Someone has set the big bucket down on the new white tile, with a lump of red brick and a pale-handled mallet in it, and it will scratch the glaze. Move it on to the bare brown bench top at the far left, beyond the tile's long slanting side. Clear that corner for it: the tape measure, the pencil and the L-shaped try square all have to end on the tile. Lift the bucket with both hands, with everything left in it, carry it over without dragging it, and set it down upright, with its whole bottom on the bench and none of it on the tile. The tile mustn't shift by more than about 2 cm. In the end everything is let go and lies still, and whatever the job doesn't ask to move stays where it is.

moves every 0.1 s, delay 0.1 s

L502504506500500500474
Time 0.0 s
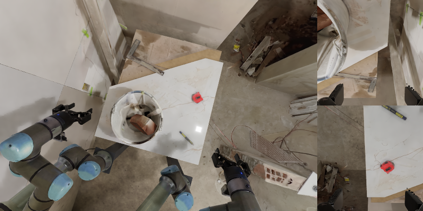C585 R582675209517586548405501531087 L411676264518587547405502532087

L503508512499501500474
L507521529498501501476
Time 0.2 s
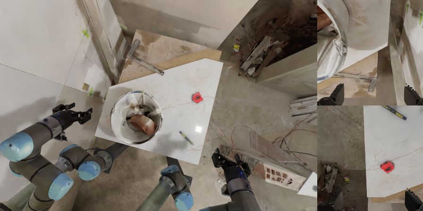C585 R582675209517586548405501531087 L412677266518587547405502532068

L510529540496502501493
L514538554496502501500
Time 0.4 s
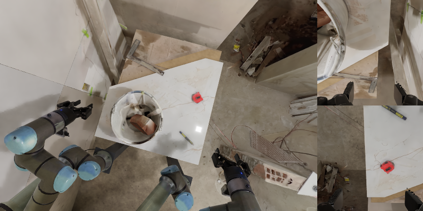C585 R582675209517586548405501531087 L414682273518588545406502533062

L515541558495503501500
L516542562496503501500
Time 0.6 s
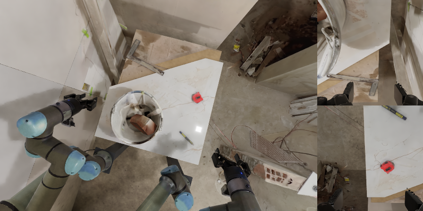C585 R582675209517586548405501531087 L417690283518589542406503535062

L516542561495503501500
L516542561496503501500
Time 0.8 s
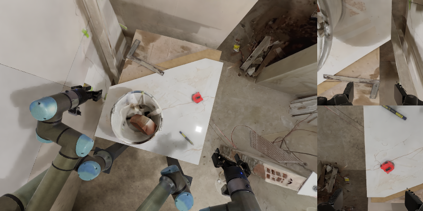C585 R582675209517586548405501531087 L420697294518590539407503537062

L517542561495503501500
L516542562496503501500
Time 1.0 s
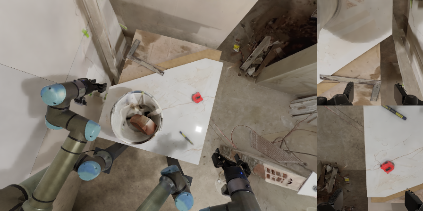C585 R582675209517586548405501531087 L423705305518592536408503538062

L516541562495503501500
L516542561496503501500
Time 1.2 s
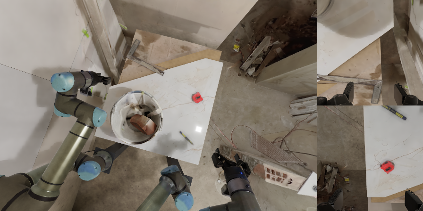C585 R582675209517586548405501531087 L426713316518593533408504540062

L516542561495503501500
L516543562496502501500
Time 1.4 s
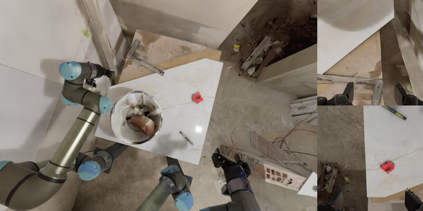C585 R582675209517586548405501531087 L429721328518594530409504542062

L516542562495502501500
L516543561495503501500
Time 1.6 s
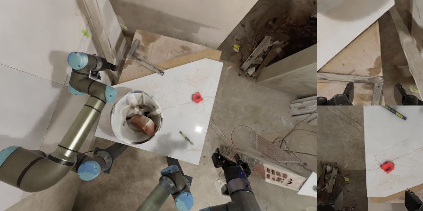C585 R582675209517586548405501531087 L432728339518595527410505543062

L515543561495503501500
L515545560496503501500
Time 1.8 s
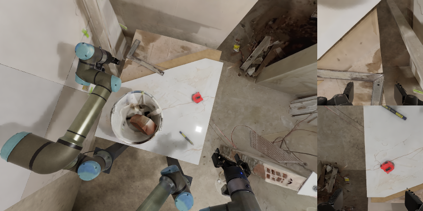C585 R582675209517586548405501531087 L435736350518596523411506544062

L516546559496502501500
L516550555496503501500
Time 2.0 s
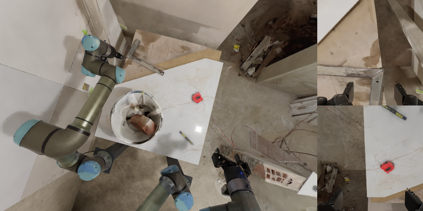C585 R582675209517586548405501531087 L438744361517596521411506546062

L516553553496502501500
L515555543497502501500
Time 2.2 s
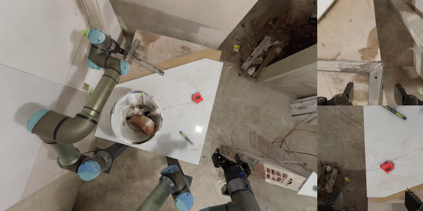C585 R582675209517586548405501531087 L441753371517597518412507547062

L514553535
L510541521
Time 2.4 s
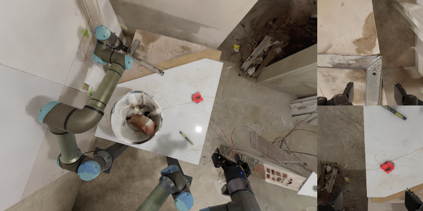C585 R582675209517586548405501531087 L444763378517597517412507547062

L507528513
L503512505
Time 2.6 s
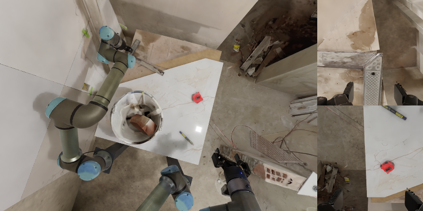C585 R582675209517586548405501531087 L445769380517597517412507548062

L502506502
hold
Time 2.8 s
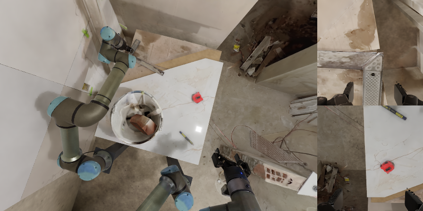C585 R582675209517586548405501531087 L445770381517597517412507548062

hold
hold
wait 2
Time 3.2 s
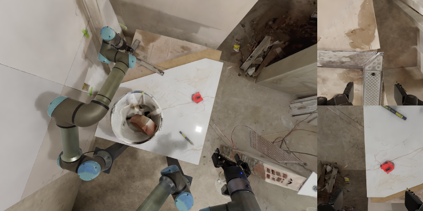C585 R582675209517586548405501531087 L446770381517597517412507548062

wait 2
L501504502500500500494
L501509503500500500494
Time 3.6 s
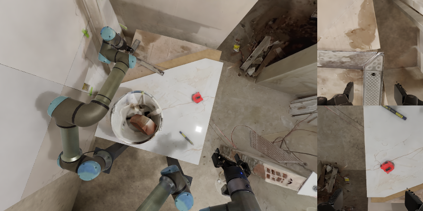C585 R582675209517586548405501531087 L446770381517597517412507548061

L503520505500499500495
L504528506
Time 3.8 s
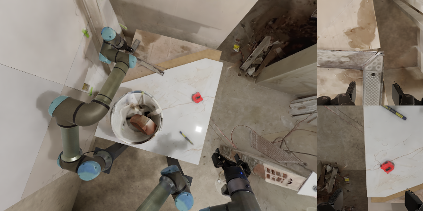C585 R582675209517586548405501531087 L446773382517597517412507547055

L505531507
L504529506
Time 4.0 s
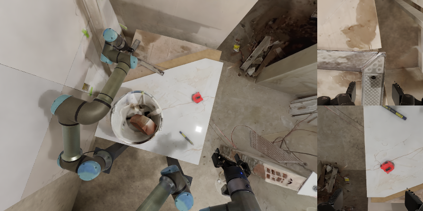C585 R582675209517586548405501531087 L447779383517597517412507547056

L503522504
L502517503
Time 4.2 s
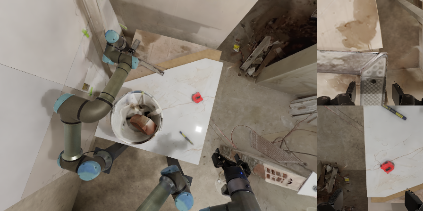C585 R582675209517586548405501531087 L448784384517597517412507547056

L501508502
L501503501
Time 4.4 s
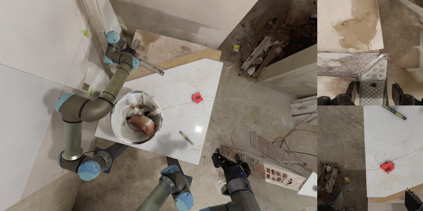C585 R582675209517586548405501531087 L448786384517597517412507547056

hold
hold
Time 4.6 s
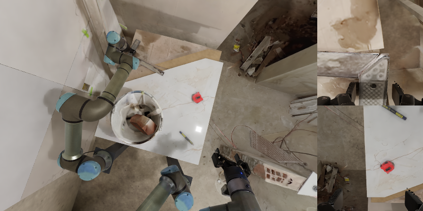C585 R582675209517586548405501531087 L448786384517597517412507547056

hold
L500501500
hold
L500502500
L500503500
L500503501
L500503500
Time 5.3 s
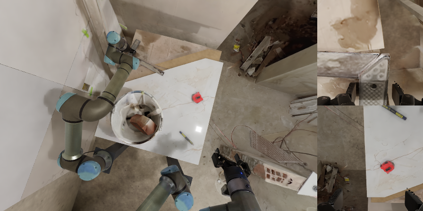C585 R582675209517586548405501531087 L448787385517597517412507547056

L500503501
L500503500
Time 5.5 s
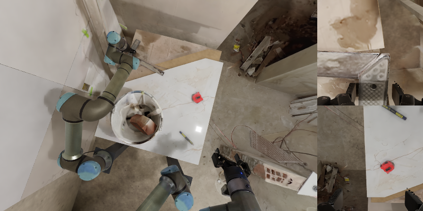C585 R582675209517586548405501531087 L448787385517597517412507547056

L500503500
L500500500
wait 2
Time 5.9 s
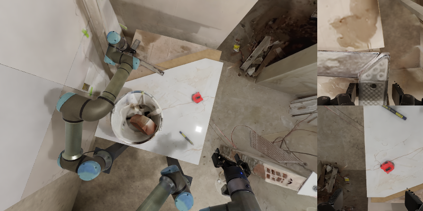C585 R582675209517586548405501531087 L448787385517597517412507547056

hold
hold
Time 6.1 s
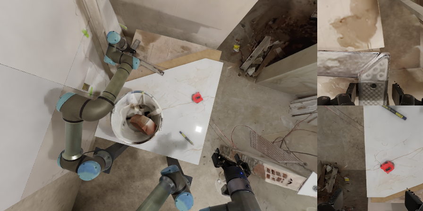C585 R582675209517586548405501531087 L448787385517597517412507547056

L500499500
L500496500
L500496500500500500460
L500497500500500500460
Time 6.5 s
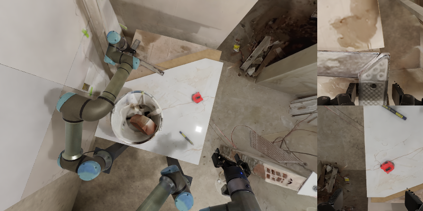C585 R582675209517586548405501531087 L448787385516597516412507547054

L500496501501500500460
L502499499500500499460
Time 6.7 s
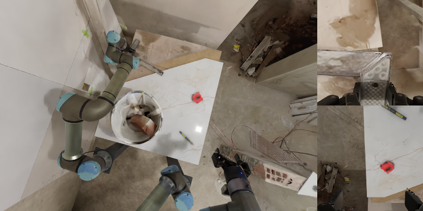C585 R582675209517586548405501531087 L448786385516597517412507547040

L502499499500500499460
L502499499500500500460
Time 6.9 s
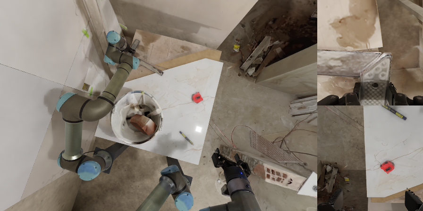C585 R582675209517586548405501531087 L448786385516597517412507546040

L502499499
hold
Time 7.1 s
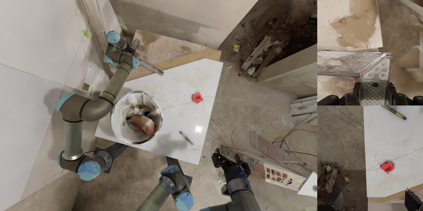C585 R582675209517586548405501531087 L448786385516597517412506546040

L502499499
L502499499
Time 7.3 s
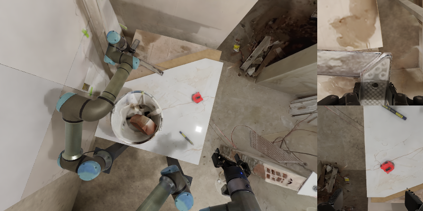C585 R582675209517586548405501531087 L448786385516597517412506546040

L502492499
L502485499
L504465498500499499490
L505448497501498499490
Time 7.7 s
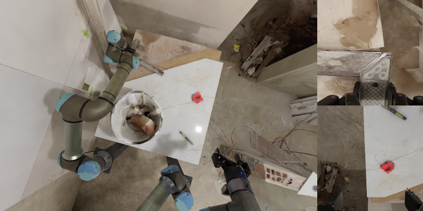C585 R582675209517586548405501531087 L448782384516597517412507546040

L519440485501491500490
L531443474500484500490
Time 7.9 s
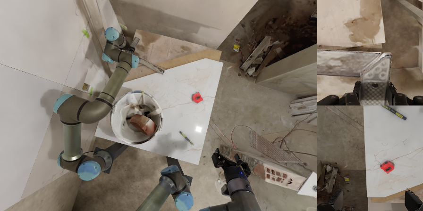C585 R582675209517586548405501531087 L450771383516597518410507543040

L544452463500477500490
L546459460500475500490
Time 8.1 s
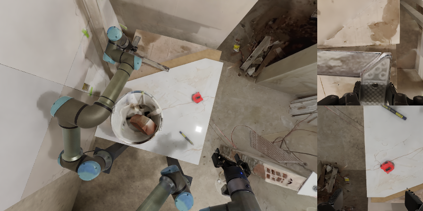C585 R582675209517586548405501531087 L458762377513597519405507530040

L550466455501474501490
L550469454500474500490
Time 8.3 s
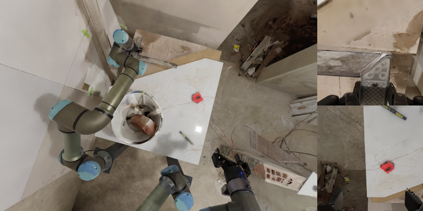C585 R582675209517586548405501531087 L467756369509597521401506514040

L551476451500475500490
L551480450500476500490
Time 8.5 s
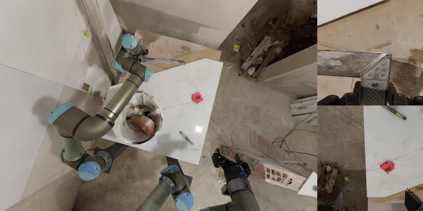C585 R582675209517586548405501531087 L476751360506597522400506498040

L551486447500476501490
L550489447500476500490
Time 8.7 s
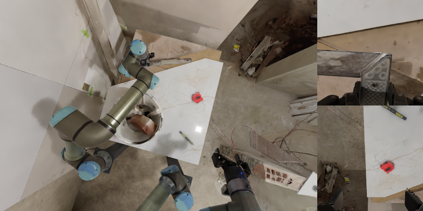C585 R582675209517586548405501531087 L486749350501597523402505483040

L549494446500477500490
L549497445500477500490
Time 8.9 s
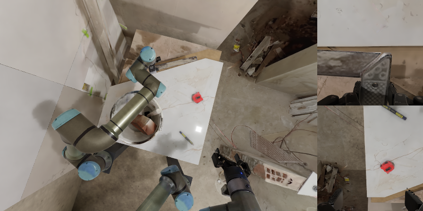C585 R582675209517586548405501531087 L495748340498597523405506468040

L549499444500477501490
L549499445500477500490
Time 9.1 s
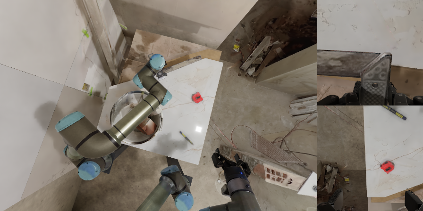C585 R582675209517586548405501531087 L504748330494597522411505454040

L549499445500478500490
L549498445501477500490
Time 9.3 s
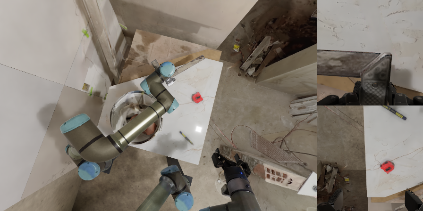C585 R582675209517586548405501531087 L513748320491597521419505442040

L550498445501477500490
L549500445500477500490
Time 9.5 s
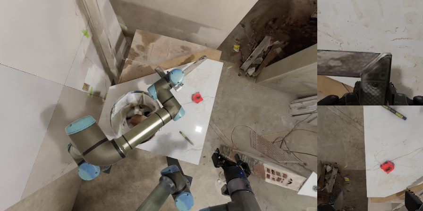C585 R582675209517586548405501531087 L522748310488597520428505431040

L548508447500479500490
L547515449500479500490
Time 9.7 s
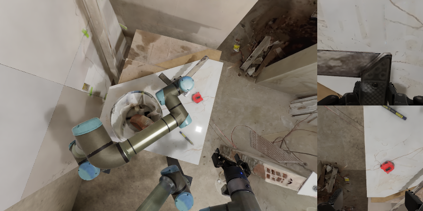C585 R582675209517586548405501531087 L531748300485597518439505421040

L535533461500485501490
L524545473500489500490
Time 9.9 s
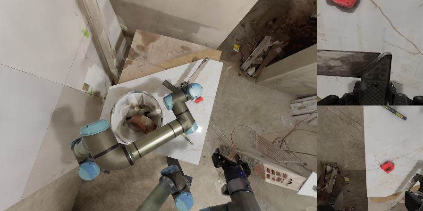C585 R582675209517586548405501531087 L538753291483597516448505414040

L510557488500496500490
L504560495
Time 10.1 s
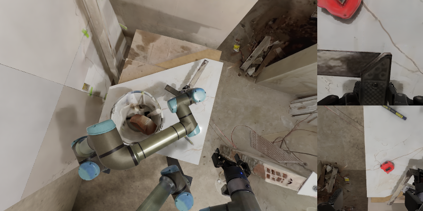C585 R582675209517586548405501531087 L541763288482597515452505413040

L500549500
L499537500
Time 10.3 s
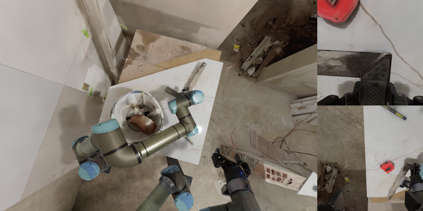C585 R582675209517586548405501531087 L541774288482597515451505413040

L499524500
L499520500
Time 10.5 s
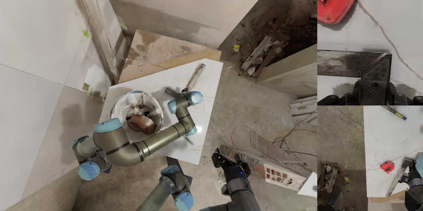C585 R582675209517586548405501531087 L541778288482597515451505413040

L500511500
L499505500
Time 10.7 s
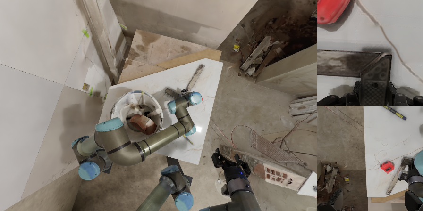C585 R582675209517586548405501531087 L541781288482597515451505413040

L499501500499500500519
L499500500499500500519
